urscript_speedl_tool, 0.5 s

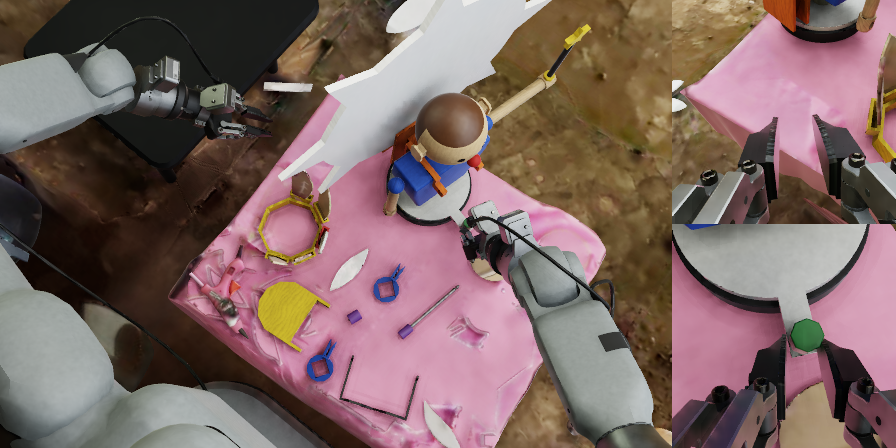R 240 1232 322, -17 87 46, 92 -3 39, 23. L -121 1146 482, 76 65 0, 1 -1 -100, 21. Camera 1275, 0 97 26, 100 0 0

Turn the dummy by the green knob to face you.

speedl(in_tool([0.011, -0.079, 0.006, -0.20, 0.00, 0.38]), a=5) # right
rq_move(200) # right
speedl(in_tool([0.001, 0.001, -0.002, 0.00, 0.00, 0.00]), a=5) # left
rq_move(203) # left
